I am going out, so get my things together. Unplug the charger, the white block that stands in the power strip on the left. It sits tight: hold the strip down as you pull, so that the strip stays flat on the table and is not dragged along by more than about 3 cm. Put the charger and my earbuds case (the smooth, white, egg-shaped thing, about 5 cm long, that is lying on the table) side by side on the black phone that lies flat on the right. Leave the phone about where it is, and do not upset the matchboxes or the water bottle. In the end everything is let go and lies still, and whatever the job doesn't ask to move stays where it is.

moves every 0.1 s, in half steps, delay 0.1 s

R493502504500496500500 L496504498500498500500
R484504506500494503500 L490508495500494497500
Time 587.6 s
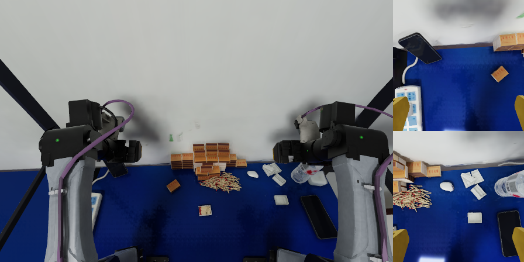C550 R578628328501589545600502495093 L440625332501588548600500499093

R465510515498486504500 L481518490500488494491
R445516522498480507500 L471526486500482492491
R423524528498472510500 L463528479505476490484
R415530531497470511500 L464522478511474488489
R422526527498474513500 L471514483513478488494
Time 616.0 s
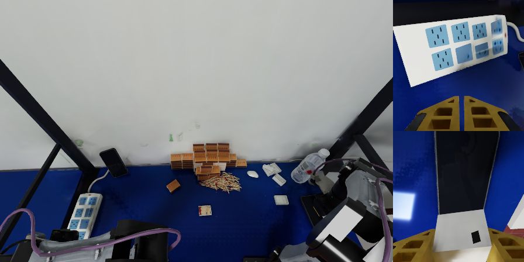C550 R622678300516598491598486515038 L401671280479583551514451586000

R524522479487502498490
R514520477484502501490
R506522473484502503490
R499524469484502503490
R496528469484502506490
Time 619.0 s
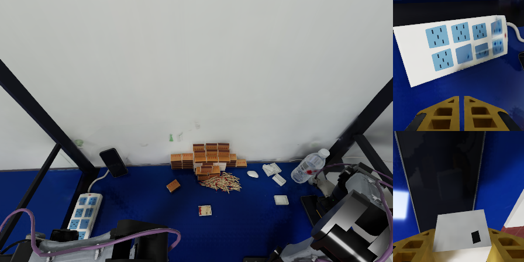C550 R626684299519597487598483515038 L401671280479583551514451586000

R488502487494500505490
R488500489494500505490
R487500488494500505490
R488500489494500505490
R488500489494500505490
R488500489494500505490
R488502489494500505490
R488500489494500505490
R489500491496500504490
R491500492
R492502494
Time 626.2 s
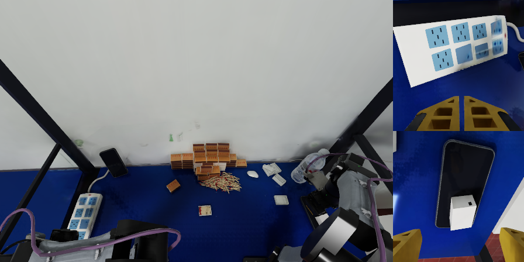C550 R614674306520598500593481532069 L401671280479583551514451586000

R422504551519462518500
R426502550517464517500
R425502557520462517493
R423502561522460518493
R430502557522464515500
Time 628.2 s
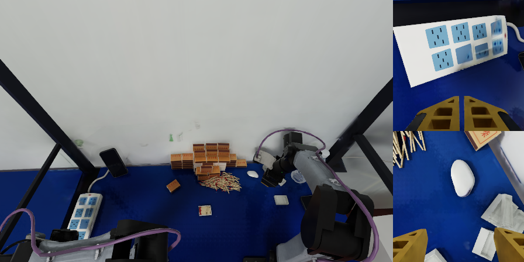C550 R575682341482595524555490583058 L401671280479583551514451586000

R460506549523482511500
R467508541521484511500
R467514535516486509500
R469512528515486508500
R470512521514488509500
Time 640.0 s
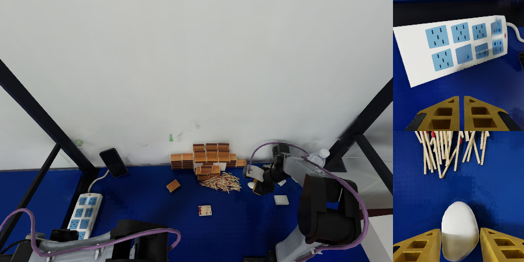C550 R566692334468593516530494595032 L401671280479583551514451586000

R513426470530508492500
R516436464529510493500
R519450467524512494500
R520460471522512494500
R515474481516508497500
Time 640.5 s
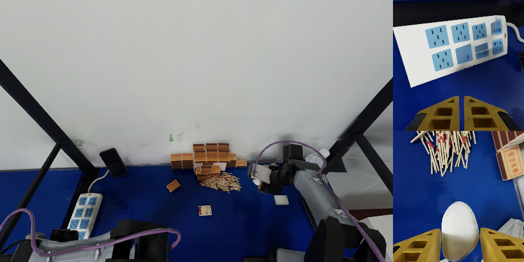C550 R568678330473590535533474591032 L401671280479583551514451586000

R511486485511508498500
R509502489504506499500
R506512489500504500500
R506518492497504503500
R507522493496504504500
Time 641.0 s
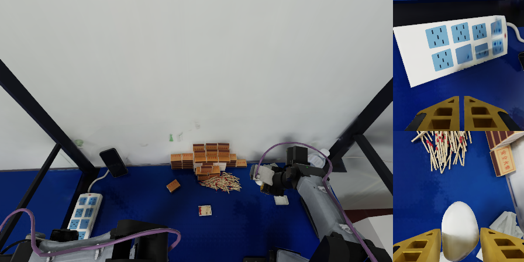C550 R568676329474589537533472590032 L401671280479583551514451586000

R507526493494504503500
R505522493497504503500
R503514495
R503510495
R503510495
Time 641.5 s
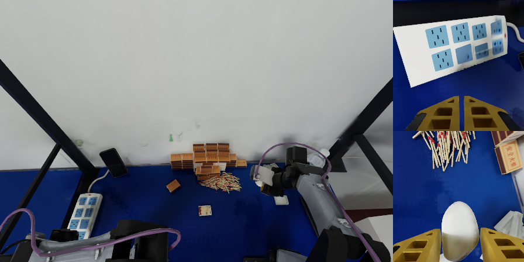C550 R569678328474590534534475591032 L401671280479583551514451586000

R503510495
R503510495
R503510495
R503508497
hold
R501494507
R501492510
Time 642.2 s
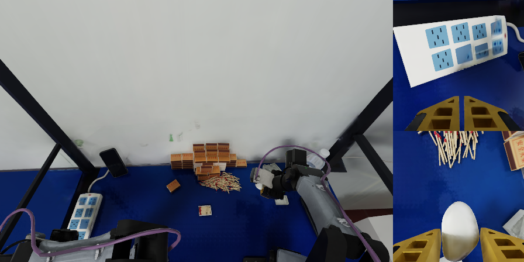C550 R569680326474591532536478591032 L401671280479583551514451586000

R501492510
R501492510506502500500
R506490510506504500500
R512486511508508500500
R525478510508516500500
R535470509510522502500
R549462507511530503500
R558456505511536503500
R568454501510544505500
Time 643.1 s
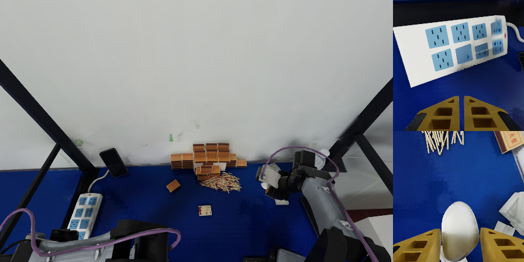C550 R577679325479590537548477585032 L401671280479583551514451586000

R571454498508548506500
R575458494507552507500
R576462492505552509500
R574466487505552509500
R573466483505552509500
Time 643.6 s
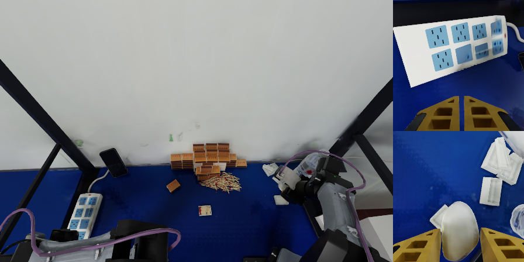C550 R594677319489591541576481562032 L401671280479583551514451586000

R575464479505552509500
R575462476508552509500
R576462477509552508500
R575466479509550508500
R573476486507546507500
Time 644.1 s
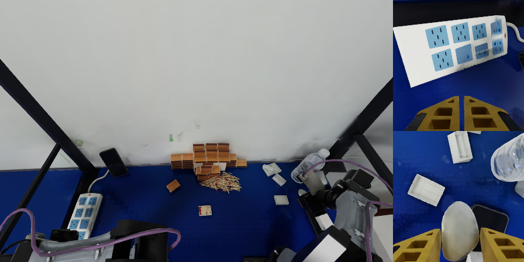C550 R609675311500590543593484532032 L401671280479583551514451586000

R573486494505542509500
R565504504502536509500
R559514509501530507500
R549504516504520502500
R547506520504516496500
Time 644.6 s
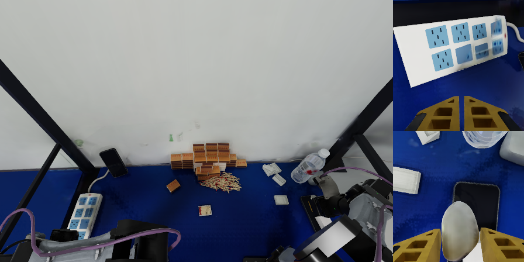C550 R616680308499592539599495515032 L401671280479583551514451586000

R544504522505512493500
R543508524505510493500
R537504521503510495500
R533504519505508493500
R529504517503506492500
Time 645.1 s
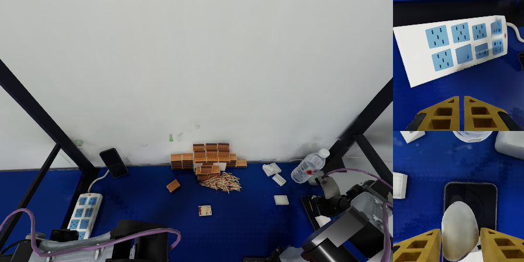C550 R618683309500592539599496511032 L401671280479583551514451586000

R527506516503506492500
R523510514503504495500
R519514512502504496500
R513516512
R511512509
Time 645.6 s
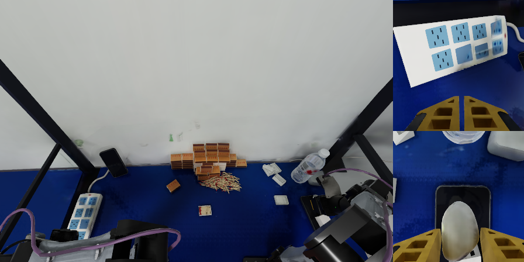C550 R620685310502592540599494510032 L401671280479583551514451586000

R509510508
R511508506
R508506506
R507506505
R507506505
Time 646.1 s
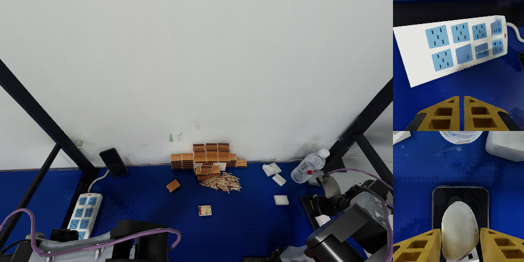C550 R621685311502592540599493510032 L401671280479583551514451586000

R507506505
R507506505
R507506505
R508506503
R510504505
R508504506
R508504506
R508504506
R510504505
R508510506499502501500
R508516506494502505500
R508526506491500511500
R511526506489500512500
R516516509493500507500
R516508512494500503500
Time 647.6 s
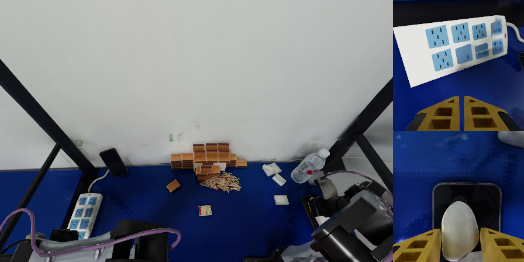C550 R620692310495594535599502510032 L401671280479583551514451586000

R514506509496500501500
R514508509496500504500
R514510509
R514508509497500503500
R511504509
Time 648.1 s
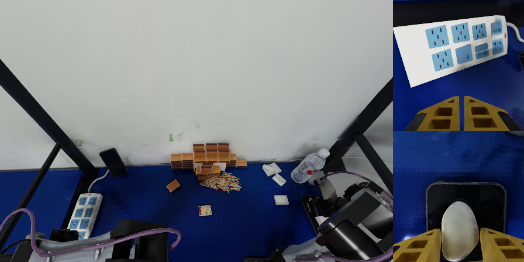C550 R621695310491594532599506510032 L401671280479583551514451586000

R512500511
R515496511
R515496511
R515496511
R515496511499500499524
R515496511499500499524
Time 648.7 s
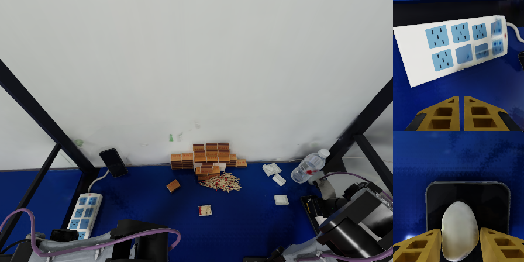C550 R621696310491594532599506510041 L401671280479583551514451586000

R509496508499500499515
R504496504
R504496504
R504496504
R504496504
R504496504
R504496504
R503496503
hold
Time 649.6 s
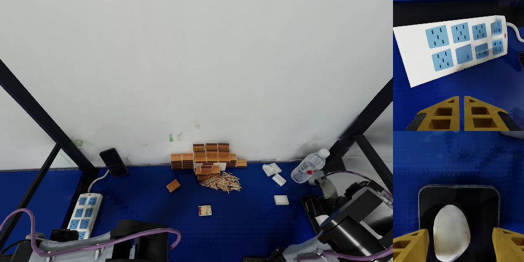C550 R623695311492594532599505510055 L401671280479583551514451586000

hold
R496502498
R496502498
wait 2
R497494500501500499500
R497486500502500496500
R497468500505500490509
R499450499508500485509
R499426496514502477511
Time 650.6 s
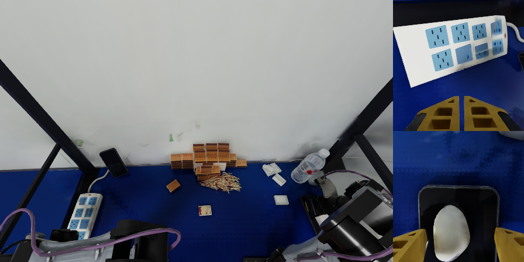C550 R623693312493595532599503511064 L401671280479583551514451586000

R498412491517502471507
R490414482517504471509
R482426473516504473505
R478438469514506477506
R481444469514506477500
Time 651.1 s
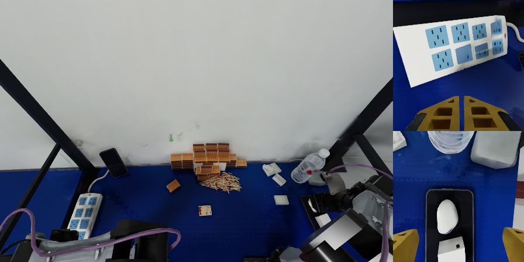C550 R622676311512590543598483510076 L401671280479583551514451586000

R487458474512506481500
R491470475509506484500
R497488481505506490500
R497498484503504495500
R499508487501504499500
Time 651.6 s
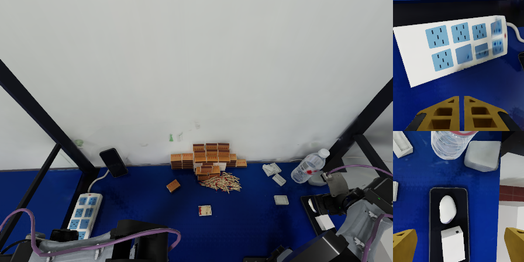C550 R620669308519586547596474507078 L401671280479583551514451586000

R499516487499504501500
R498520489498504504500
R498524489498504504500
R499522490
R499520490
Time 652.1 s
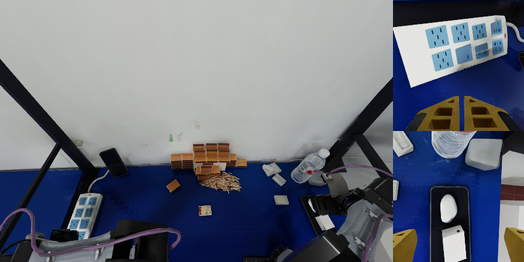C550 R620670308518587546597476507078 L401671280479583551514451586000

R500516492
R500514492
R500514492
R500514492
R500514492
R500514492
R502510493
R506502497
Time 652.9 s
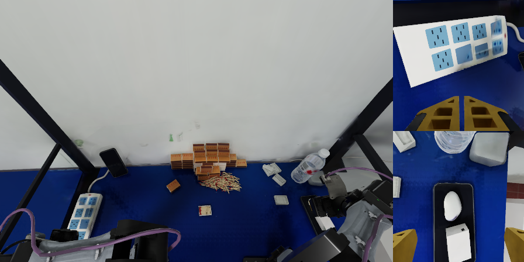C550 R619672306517588545597478507078 L401671280479583551514451586000

R508496503
R508494503503500495500
R507494505
R507494505
R507494505
R507494505
R507494505
R507494505
R505496503
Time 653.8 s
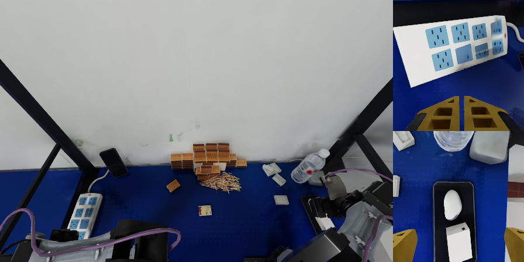C550 R620672307518587545597477506078 L401671280479583551514451586000

R503496500
hold
hold
hold
hold
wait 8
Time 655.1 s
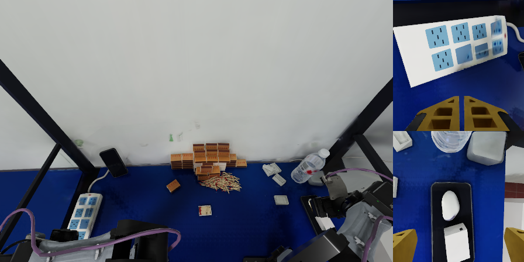C550 R620672307518587546597476506078 L401671280479583551514451586000

done
